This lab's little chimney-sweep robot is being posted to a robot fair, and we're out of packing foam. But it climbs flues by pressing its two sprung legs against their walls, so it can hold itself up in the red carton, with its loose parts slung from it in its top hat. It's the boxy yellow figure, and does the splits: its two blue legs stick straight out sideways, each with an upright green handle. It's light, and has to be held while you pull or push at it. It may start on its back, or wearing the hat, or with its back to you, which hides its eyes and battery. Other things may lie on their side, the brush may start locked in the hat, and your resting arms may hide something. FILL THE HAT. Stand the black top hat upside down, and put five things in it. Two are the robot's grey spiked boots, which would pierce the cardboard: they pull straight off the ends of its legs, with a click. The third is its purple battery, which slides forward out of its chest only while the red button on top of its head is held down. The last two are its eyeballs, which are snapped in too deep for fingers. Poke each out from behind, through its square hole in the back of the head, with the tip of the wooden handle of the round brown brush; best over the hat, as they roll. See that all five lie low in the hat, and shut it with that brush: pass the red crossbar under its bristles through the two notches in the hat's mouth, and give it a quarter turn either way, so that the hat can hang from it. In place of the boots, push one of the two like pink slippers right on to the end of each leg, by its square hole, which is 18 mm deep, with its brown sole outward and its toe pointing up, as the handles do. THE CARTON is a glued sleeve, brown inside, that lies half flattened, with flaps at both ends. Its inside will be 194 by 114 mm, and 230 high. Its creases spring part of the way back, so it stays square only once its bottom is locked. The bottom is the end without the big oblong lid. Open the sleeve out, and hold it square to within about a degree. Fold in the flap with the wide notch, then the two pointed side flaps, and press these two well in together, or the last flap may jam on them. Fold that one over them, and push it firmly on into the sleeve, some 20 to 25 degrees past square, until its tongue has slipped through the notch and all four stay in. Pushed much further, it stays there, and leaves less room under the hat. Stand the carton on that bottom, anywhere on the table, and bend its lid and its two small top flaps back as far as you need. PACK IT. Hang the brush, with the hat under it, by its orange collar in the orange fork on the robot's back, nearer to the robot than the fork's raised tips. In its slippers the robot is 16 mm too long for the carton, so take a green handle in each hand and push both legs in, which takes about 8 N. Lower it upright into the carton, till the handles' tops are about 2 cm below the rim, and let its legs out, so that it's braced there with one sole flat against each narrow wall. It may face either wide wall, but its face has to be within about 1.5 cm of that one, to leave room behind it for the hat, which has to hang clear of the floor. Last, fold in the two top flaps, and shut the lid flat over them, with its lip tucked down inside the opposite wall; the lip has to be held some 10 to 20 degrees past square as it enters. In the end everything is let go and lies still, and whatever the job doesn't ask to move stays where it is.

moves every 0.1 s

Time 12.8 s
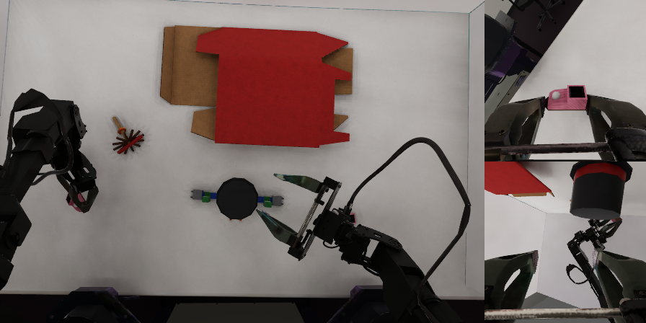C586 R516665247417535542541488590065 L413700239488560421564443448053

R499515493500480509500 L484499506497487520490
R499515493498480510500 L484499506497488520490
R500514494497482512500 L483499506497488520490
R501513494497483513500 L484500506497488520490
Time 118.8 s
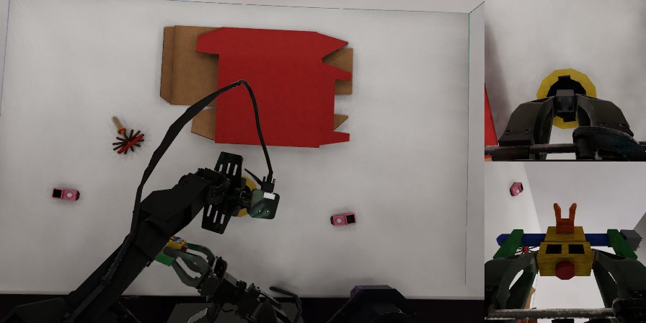C586 R471674221418500557501600501059 L503698244531595491527500596023

R499499499 L507527496
R499499499 L504520497
R499499499 L500516497
R499499499 L496514499
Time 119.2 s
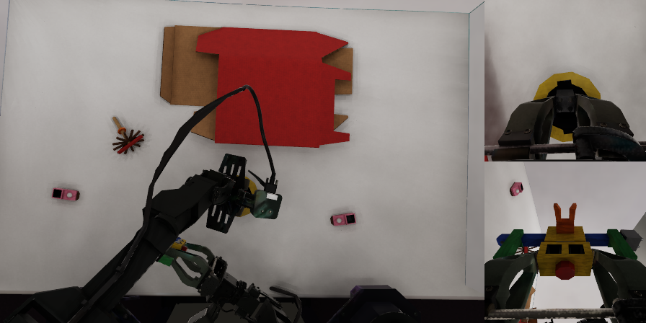C586 R471674221418500557501600501059 L504703244531595491528500596023

R498500499 L493512500
L490510501
L490508502
L495507501
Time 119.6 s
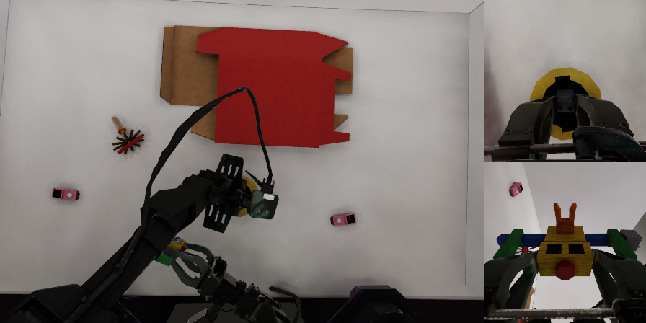C586 R470674221418500557501600501059 L503704244531595491529500596023

L500507498
L503506498
L504506498
L503506498
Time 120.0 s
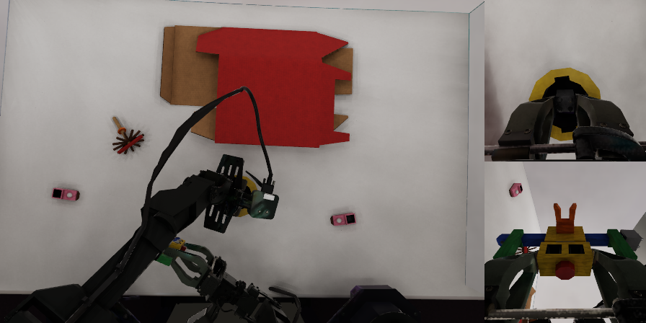C586 R470674221418500557501600501059 L503704243531595491528500596023

L503506499
L502505501
L502505501
L502504501
L502504501
L502504501
L502504501
L502504501
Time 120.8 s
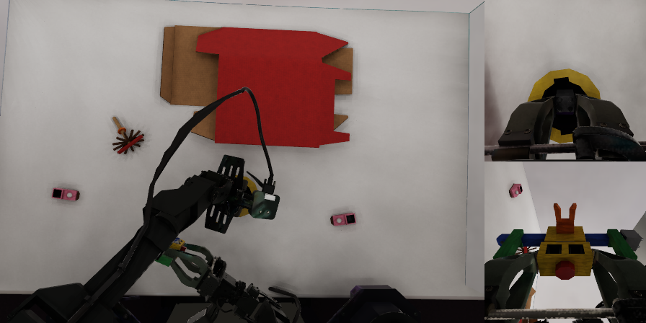C586 R470674221418500557500600501059 L503705243530595490528501596023

L501504500
L501502500
hold
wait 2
L500500500500500500514
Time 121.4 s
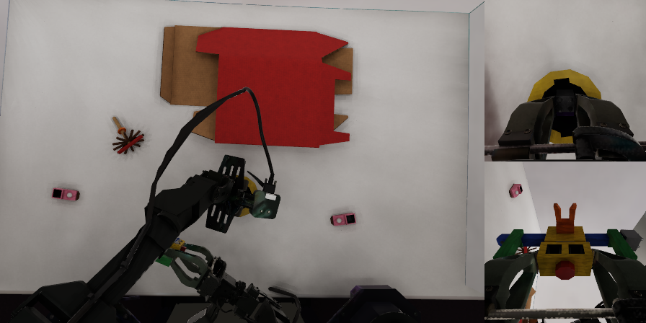C586 R470674221418500557500600501059 L503705243530595490528501596023

L500500501500500500509
L500500500499500500506
hold
hold
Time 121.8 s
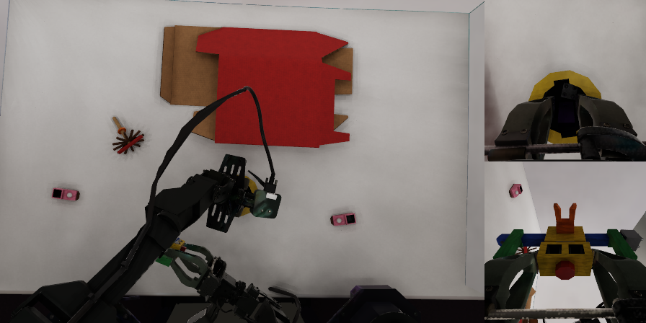C586 R470674221418500557500600501059 L504705244530595490528501596027

hold
L498501500
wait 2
L499502499
L499502499
L498502500
hold
L494486501
L489471502
L485454506501500500505
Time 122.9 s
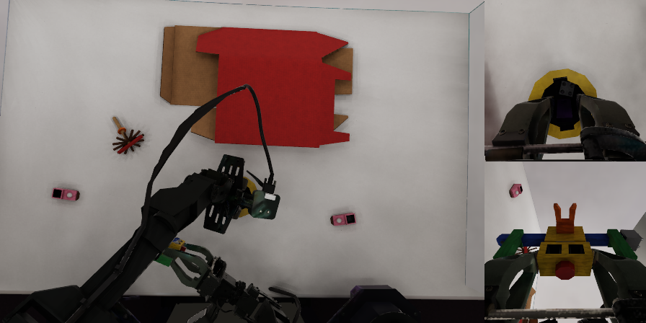C586 R470674221418500557500600501059 L502701243529595488529503596030

L484444509
L484438511502499499507
L485435513502499499506
L485432515502499499510
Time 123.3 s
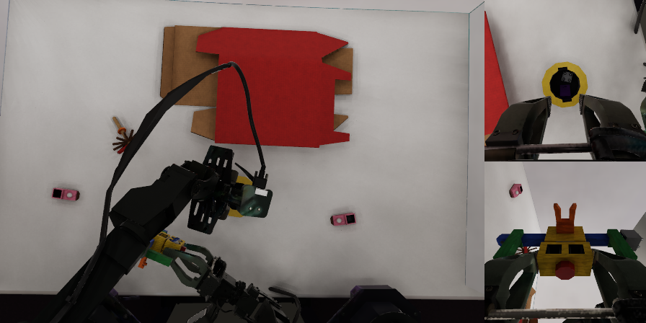C586 R470674221418500557500600501059 L497681246529595488528503596039

L485430515502500499507
L484431513502500500510
L482431511503500500507
L477438501503501503506
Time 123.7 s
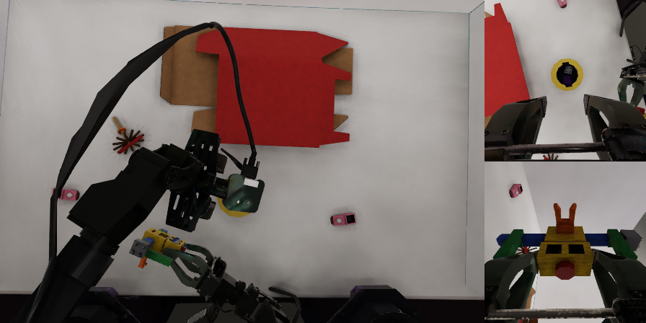C586 R470674221418500557500600501059 L491660249528595488529503596051

L472442493505502506500
L466451480506504510500
L461456473507505512500
L464464471506505512500
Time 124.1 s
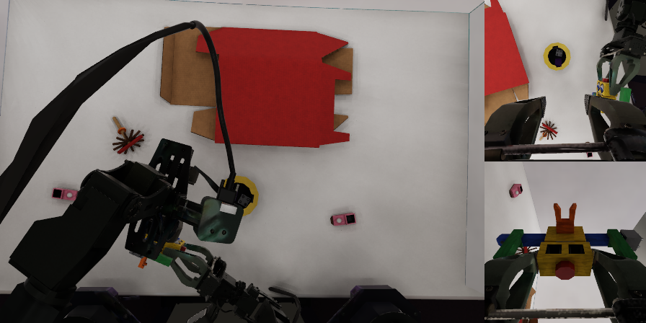C586 R470674221418500557500600501059 L479643243516599493533501594052

L468473471505505511500
L471479473504504511500
L472490474503503509500
L475498475502503507500
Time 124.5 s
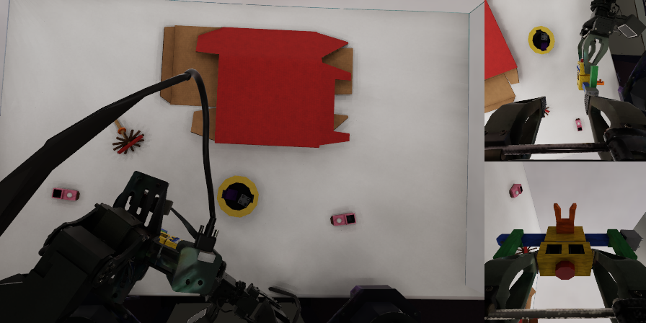C586 R470674221418500557500600501059 L469636233504600497538501593052

L479502479502502505500
L486503487501501503500
L490507490
L492510491
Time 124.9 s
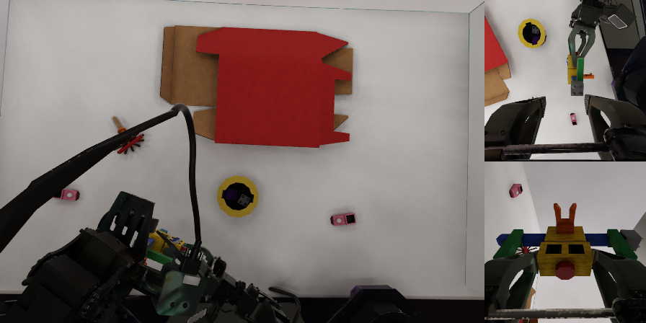C586 R470674221418500557500600501059 L464637228501600498539501592052

L492511491
L493509493
L494508494
L495508495
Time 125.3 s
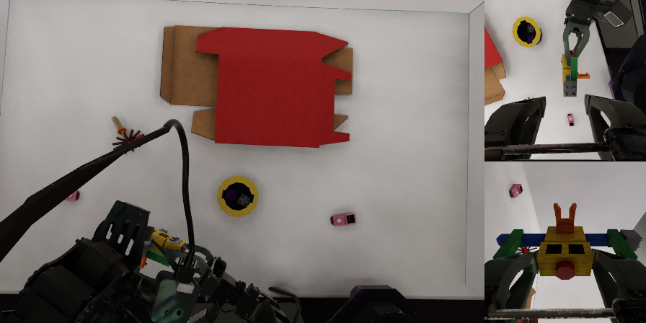C586 R470674221418500557500600501059 L463640226501600498539501592052

L495508496
L495508496
L495507497
L496505498
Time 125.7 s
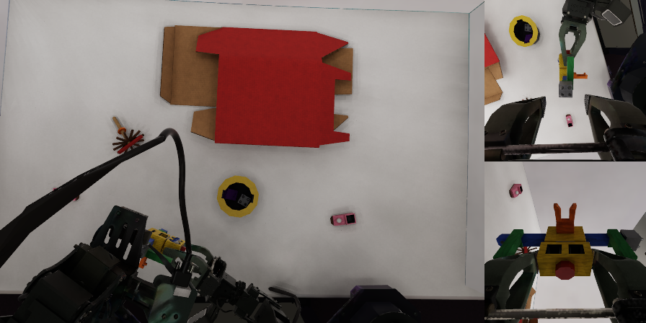C586 R470674221418500557500600501059 L462641224501600499539501592052

L497504499
L498503500
L498503500
L499503500
L498503500
L498503500
L498503500
L499502501
L499503501
L499502501
L499502500
L499502500
L499502500
L499502500
L499502500
L499502501
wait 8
L500508500500499501500
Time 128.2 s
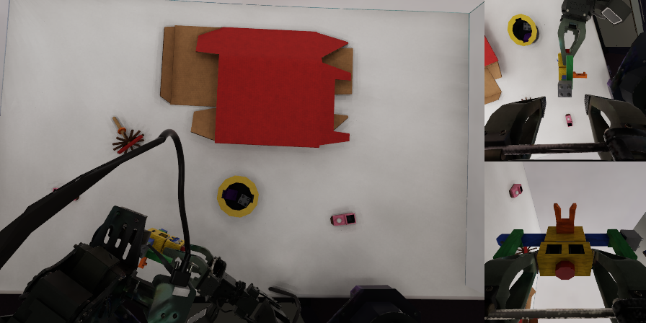C586 R470674221418500557500600501059 L461642224500600498539501592052

L499514499
L499516499500498501500
L500512499
L500510499
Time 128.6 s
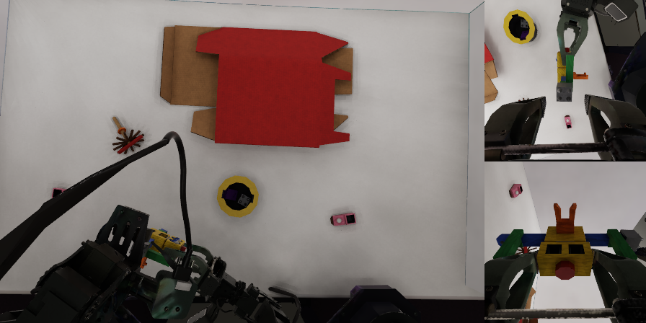C586 R470674221418500557500600501059 L460647224500600498538502593052

L501509499
L501509499
L501508500
L501508499
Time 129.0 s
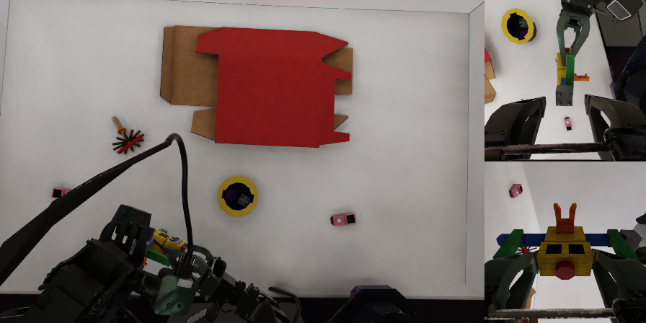C586 R470674221418500557500600501059 L460650224500600498538502593052

L501508499
L501505500
L500503499
hold
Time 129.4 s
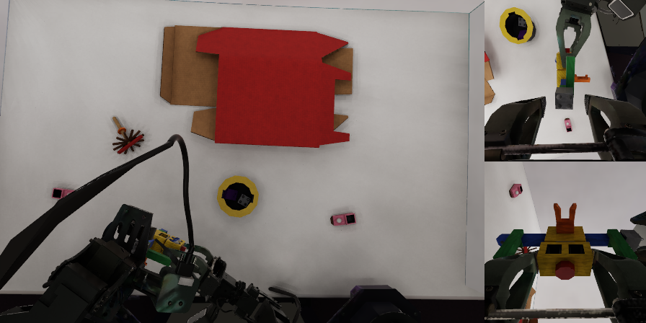C586 R470674221418500557500600501059 L460652224500600498538502593052

hold
hold
hold
hold
hold
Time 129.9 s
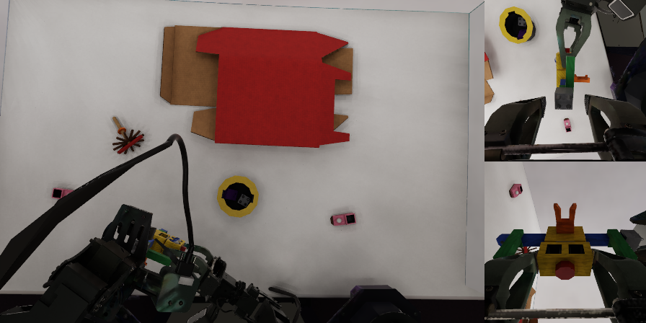C586 R470674221418500557500600501059 L460652224499600498537502593052

hold
L500500500500500501460
L501499500500500500460
L501500500500500500462
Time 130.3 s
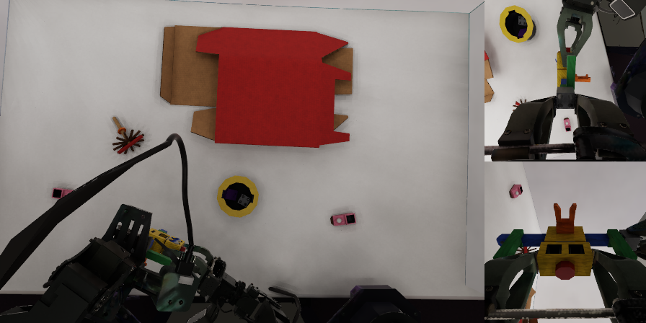C586 R470674221418500557500600501059 L460652224499600499537502593023

L501500500500500500478
L501499500500500500479
L501500499499501500479
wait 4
L501494500
L501488500
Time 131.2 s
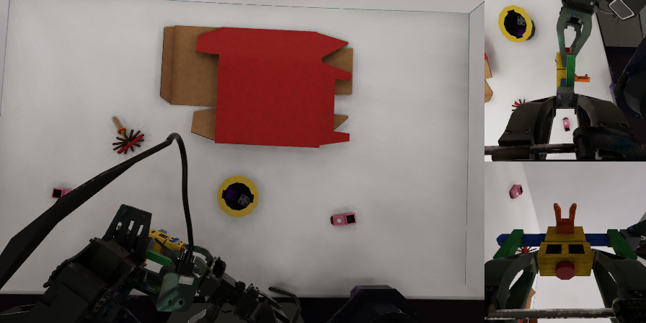C586 R470674220418500557500600501059 L460651224499600498536503593023

L502483501
L502481502
L502480502
L501481501
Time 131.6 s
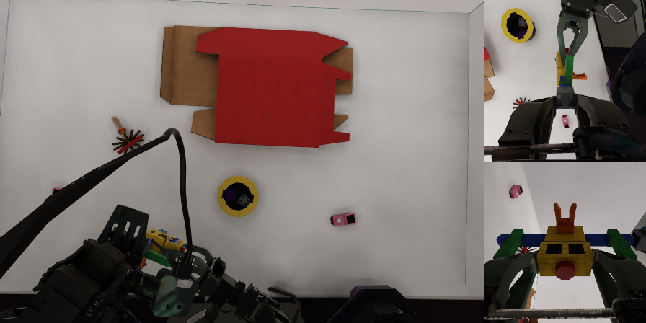C586 R470674221418500557500600501059 L460646224499600497536504593023

L501481502
L501480502
L501486501
L501491501
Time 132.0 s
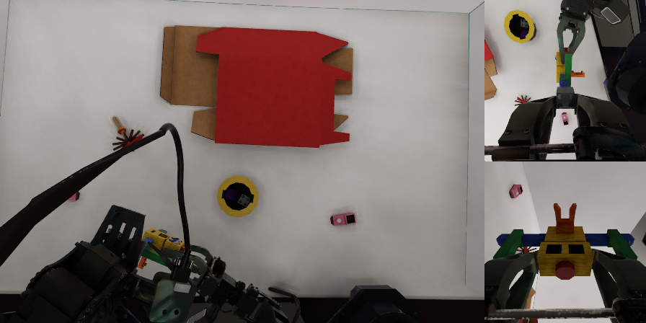C586 R470674221418500557500600501059 L460642224498600496536504593023

L501495501
L501496501
L501496501
L501496501
L501496501
L501495502
L501496501
L501496501
L501497501
L501497501
L501497501
L501498501
L501498501
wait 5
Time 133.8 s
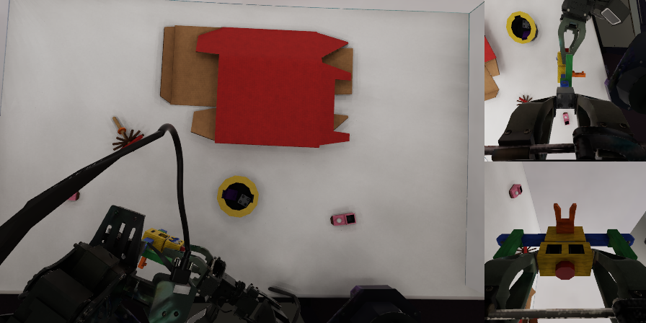C586 R470674221418500557500600501059 L461641224499600497537503593023

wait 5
L506498513
L513497526
L512498527
L510500524500498500490
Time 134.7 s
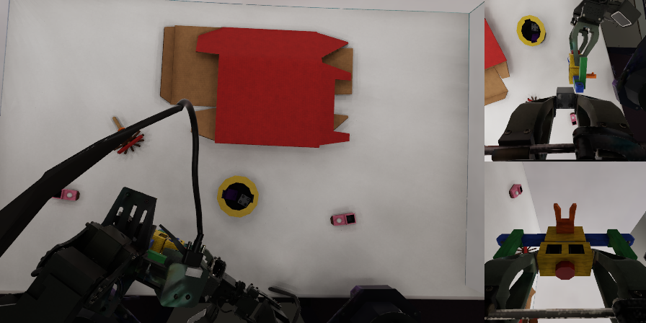C586 R470674221418500557500600501059 L465639231500600498538502593023

L509500524500497500490
L510501523500495500490
L510503521500493499490
L510505519501489498490
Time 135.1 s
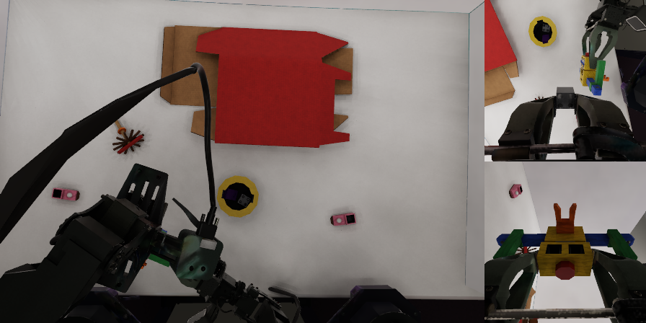C586 R470674221418500557500600501059 L469639238500600499534501594023

L510507518501487498490
L511508517501484497490
L512509516501483496490
L512511515501480495490
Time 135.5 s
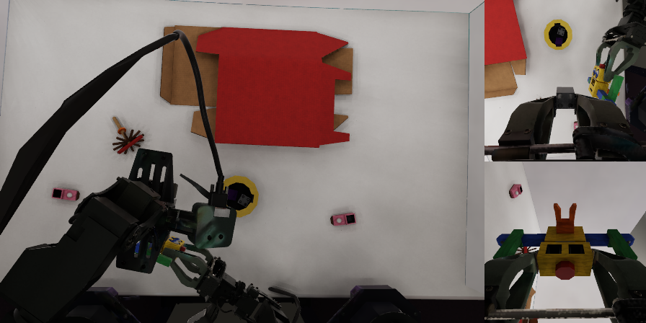C586 R470674221418500557500600501059 L474642243504600501517499599023

L513513513501478495490
L511513511501479495490
L509513509501481496490
L508513507500482496490
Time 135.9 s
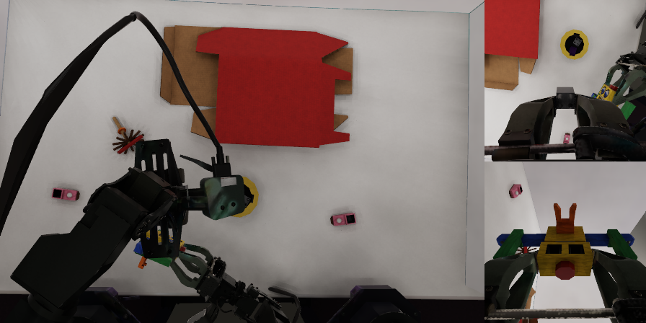C586 R470674221418500557500600501059 L478645248510599505492496600023

L508514506500483497490
L508515505500483497490
L509515504500483497490
L509514505500484497490
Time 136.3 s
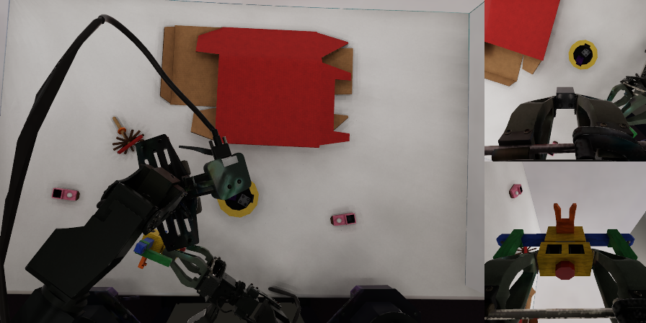C586 R470674221418500557500600501059 L482648251513599509471495596023

L509515505500484497490
L510516505501482496490
L510517505501480496490
L511518506501480496490
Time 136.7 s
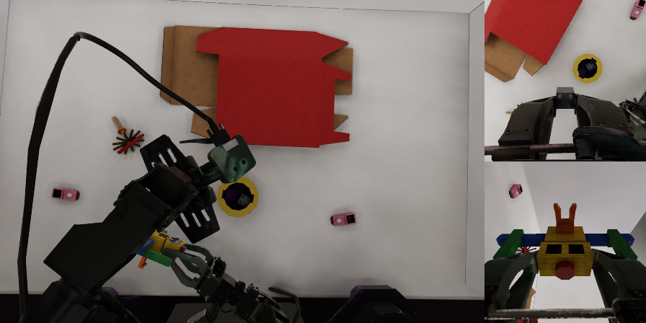C586 R470674221418500557500600501059 L486652253516598514450496587023

L511519506501479496490
L511520505501480496490
L510521503501482497490
L509522502501484497490
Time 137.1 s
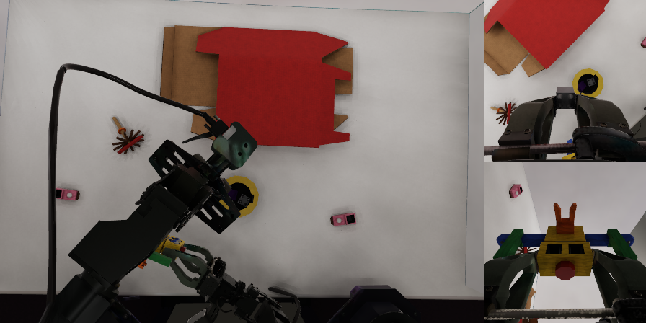C586 R470674221418500557500600501059 L491658256517597519431498572023

L509521501501485497490
L508522500500487498490
L507522499500489498490
L506523496500490499490
